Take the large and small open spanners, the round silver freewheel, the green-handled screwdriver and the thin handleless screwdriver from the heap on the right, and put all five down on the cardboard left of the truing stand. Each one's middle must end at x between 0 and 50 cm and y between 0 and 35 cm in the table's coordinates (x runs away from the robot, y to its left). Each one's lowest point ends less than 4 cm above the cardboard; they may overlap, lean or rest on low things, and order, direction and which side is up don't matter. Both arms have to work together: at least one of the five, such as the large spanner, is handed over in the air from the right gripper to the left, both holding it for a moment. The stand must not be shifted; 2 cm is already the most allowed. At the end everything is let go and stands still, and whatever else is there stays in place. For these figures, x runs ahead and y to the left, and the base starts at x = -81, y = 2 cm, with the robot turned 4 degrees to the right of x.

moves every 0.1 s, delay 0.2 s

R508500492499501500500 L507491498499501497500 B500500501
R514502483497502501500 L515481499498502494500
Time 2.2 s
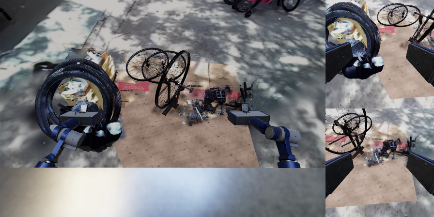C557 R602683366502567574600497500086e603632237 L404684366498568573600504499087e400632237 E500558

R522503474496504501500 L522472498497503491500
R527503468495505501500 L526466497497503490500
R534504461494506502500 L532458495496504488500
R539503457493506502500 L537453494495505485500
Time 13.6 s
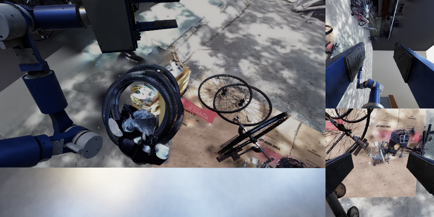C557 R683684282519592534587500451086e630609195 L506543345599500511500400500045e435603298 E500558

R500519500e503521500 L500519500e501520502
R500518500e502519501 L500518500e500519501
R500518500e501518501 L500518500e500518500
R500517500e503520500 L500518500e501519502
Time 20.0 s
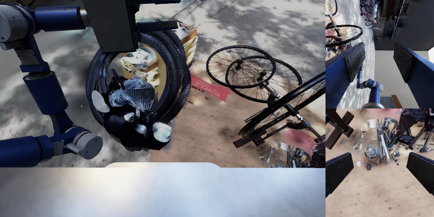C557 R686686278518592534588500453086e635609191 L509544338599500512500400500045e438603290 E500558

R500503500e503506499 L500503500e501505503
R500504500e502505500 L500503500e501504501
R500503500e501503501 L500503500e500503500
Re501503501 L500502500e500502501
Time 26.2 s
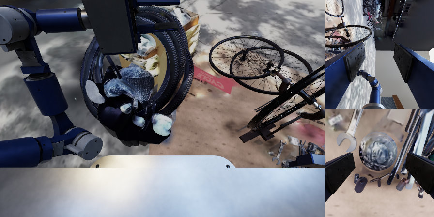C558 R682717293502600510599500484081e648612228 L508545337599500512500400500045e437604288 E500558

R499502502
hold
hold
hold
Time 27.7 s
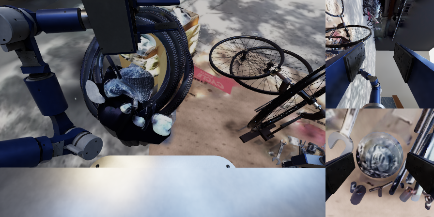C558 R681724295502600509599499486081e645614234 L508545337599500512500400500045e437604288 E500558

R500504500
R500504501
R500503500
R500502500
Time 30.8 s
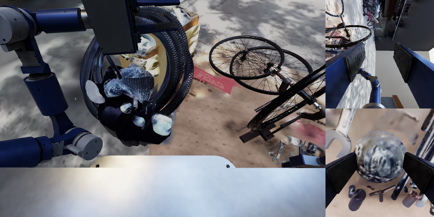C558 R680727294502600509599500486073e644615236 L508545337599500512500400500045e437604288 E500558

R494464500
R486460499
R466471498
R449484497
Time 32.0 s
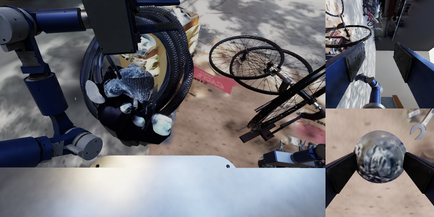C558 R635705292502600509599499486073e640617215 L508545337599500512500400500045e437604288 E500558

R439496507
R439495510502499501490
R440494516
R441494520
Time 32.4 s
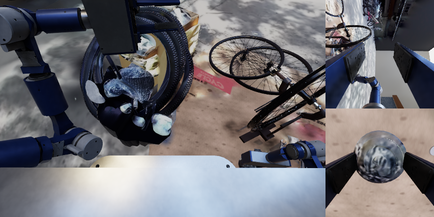C558 R606704293502600510599499487073e626625218 L508545337599500512500400500045e437604288 E500558

R443493526
R444493529502500500490
R448494534
R450495538501499500490
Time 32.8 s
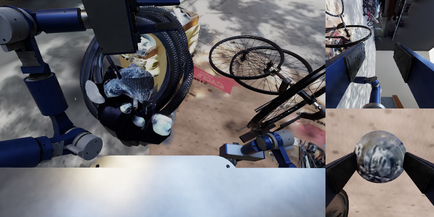C558 R582702301502599511599500487073e609631228 L508545337599500512500400500045e437604288 E500558

R458499546
R465502552502499500490
R480506557
R490511559
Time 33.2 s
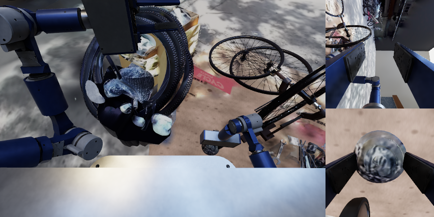C558 R563701318502599512599499488073e592632245 L508545337599500512500400500045e437604288 E500558

R496517557
R499524552
R499531534
R499537517
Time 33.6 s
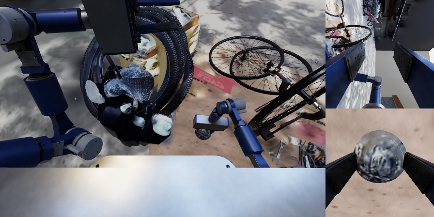C558 R559706339502599513599499488073e584627263 L508545337599500512500400500045e437604288 E500558

R499534507
R500530501
R499520501
R499513501
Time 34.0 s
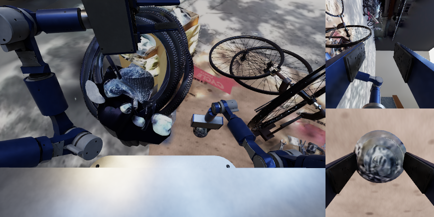C558 R559722348502599513599499488073e580620275 L508545337599500512500400500045e437604288 E500558

R500506502
hold
R500500501500500500514
R500501500500500500514
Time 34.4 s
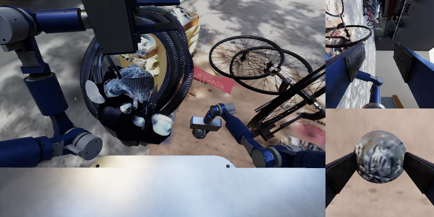C558 R559727348502599513599499488073e579618278 L508545337599500512500400500045e437604288 E500558

R500500501501500500509
hold
hold
hold
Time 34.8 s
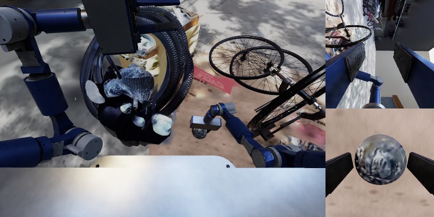C558 R559727349502599514599500488087e579618277 L508545337599500512500400500045e437604288 E500558

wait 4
R500492500
R500483500
R500473497
R501466495
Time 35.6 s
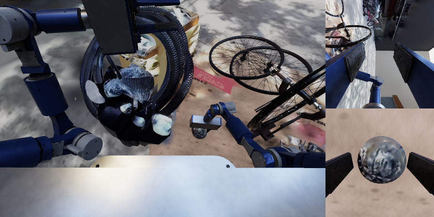C558 R558724350502599515599500488087e579619275 L508545337599500512500400500045e437604288 E500558

R503463480
R505462466500501500500
R509471449500502500500
R511478440500503500500
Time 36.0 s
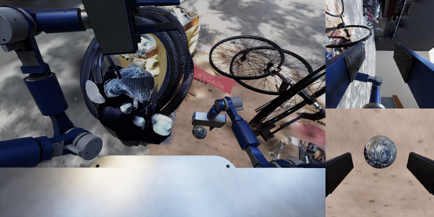C558 R559709344502599515599500488087e583625265 L508545337599500512500400500045e437604288 E500558

R521487436500505499500
R529491441501506499500
R540499446501508499460
R547505451502510499460
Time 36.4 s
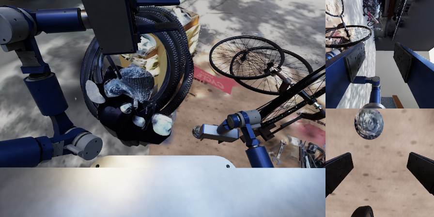C558 R566699320503599516598500482087e591632243 L508545337599500512500400500045e437604288 E500558

R553510458502511499468
R556512463502511499480
R561513473502511498492
R564512481502510498500
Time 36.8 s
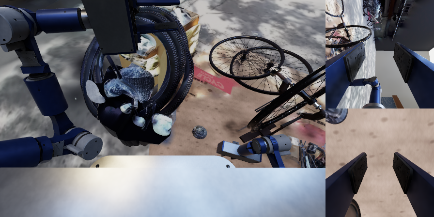C558 R583701303506598518595500470040e601633222 L508545337599500512500400500045e437604288 E500558

R565509493502509499500
R566508501502508499500
R566506512502507499500
R565506517501507499500
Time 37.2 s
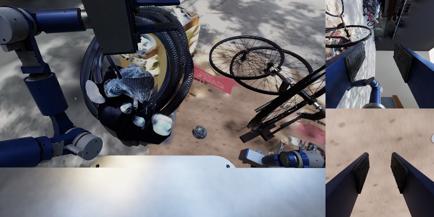C558 R613706295511597520589499454034e614628210 L508545337599500512500400500045e437604288 E500558

R564504521502506499500
R563504520502506500500e526494521
R564504521501506500500
R564504521501506499500
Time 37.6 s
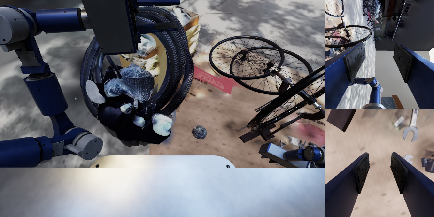C558 R640708302514597521584500446033e624626215 L508545337599500512500400500045e437604288 E500558

R557509519502506499500
R550515517502505499500
R532523512501503500500
R517530507
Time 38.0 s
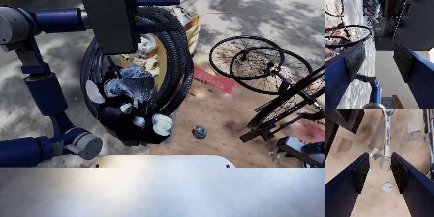C558 R666712310517596521579500439033e632623226 L508545337599500512500400500045e437604288 E500558

R506527504
R501520501
R500510501
R500503500
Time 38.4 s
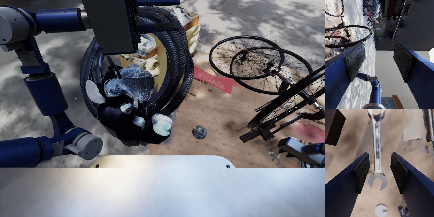C558 R673722312517596521578500437033e633623233 L508545337599500512500400500045e437604288 E500558

hold
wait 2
R500502501
R499504501
R499505501
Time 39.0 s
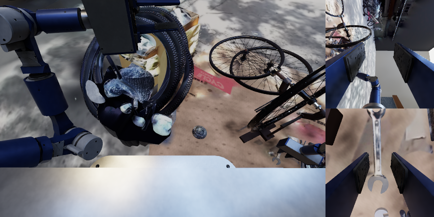C558 R673724312517596521578500437033e632624235 L508545337599500512500400500045e437604288 E500558

R498505501
R498505501500499499500
R498505501
R499504501
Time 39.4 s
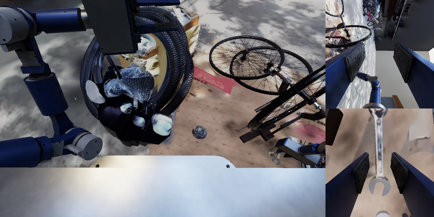C558 R673726313517596522578500437033e631624236 L508545337599500512500400500045e437604288 E500558

R500504501
R499505500
R499504500
R500503501
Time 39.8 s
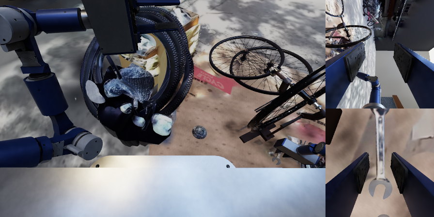C558 R672727313518596522578500438033e631624237 L508545337599500512500400500045e437604288 E500558

R500504500
R499503500
R499502500
R500502500
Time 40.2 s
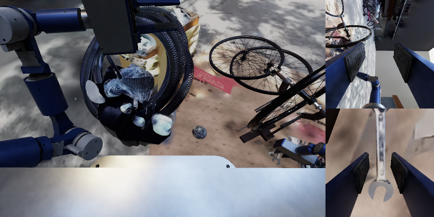C558 R672729313518596522578500438033e630624237 L508545337599500512500400500045e437604288 E500558

R500503500
R500502500
R500500500
hold
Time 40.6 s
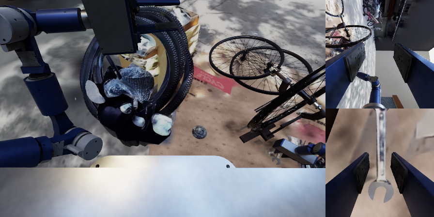C558 R672729314518596522579500438033e630624238 L508545337599500512500400500045e437604288 E500558

hold
hold
R500500500500500500467
R500500500500500500467
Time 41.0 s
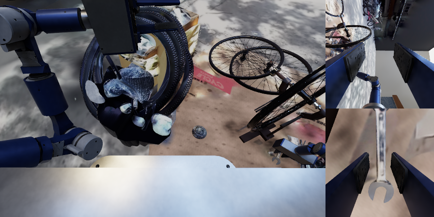C558 R672729314518596522579500438033e630624238 L508545337599500512500400500045e437604288 E500558

R500501500500500500487
R500500500500500500487
R500500500500500500487
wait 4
R500493500
R500486500
R498478499
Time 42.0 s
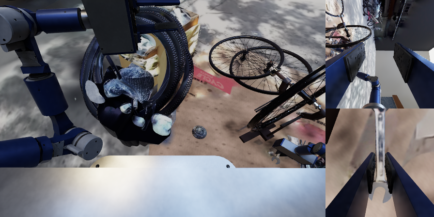C558 R672729314518596522578500438014e630624237 L508545337599500512500400500045e437604288 E500558

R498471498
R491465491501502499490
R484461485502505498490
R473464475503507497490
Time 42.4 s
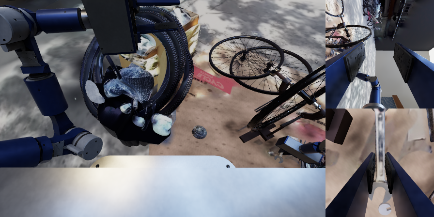C558 R670718313518596523578500437014e631624231 L508545337599500512500400500045e437604288 E500558

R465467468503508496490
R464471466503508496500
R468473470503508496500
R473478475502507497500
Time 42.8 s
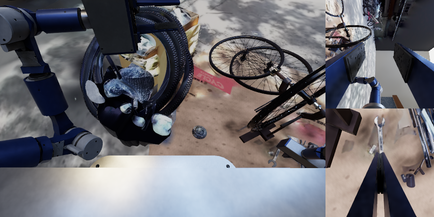C558 R658703303525594525571500429000e626625214 L508545337599500512500400500045e437604288 E500558

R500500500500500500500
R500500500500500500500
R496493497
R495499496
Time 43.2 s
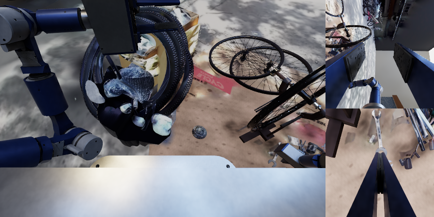C558 R651697297529592525566500425000e620625206 L508545337599500512500400500045e437604288 E500558

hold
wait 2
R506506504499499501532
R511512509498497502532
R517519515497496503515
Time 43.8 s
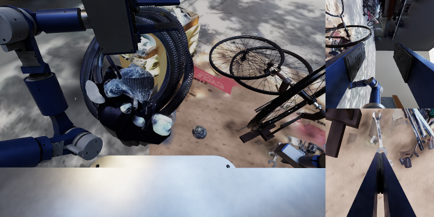C558 R650697296529593524566499425008e619625206 L508545337599500512500400500045e437604288 E500558

R521525519496495505500
R523531521496495505500
R524536521496495505500
R519535517496496504500
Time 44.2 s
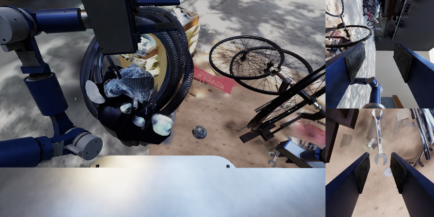C558 R658706302522595521570499429032e626625215 L508545337599500512500400500045e437604288 E500558

R515531514498497503500
R509524510
R506518506499499501500
R502509504
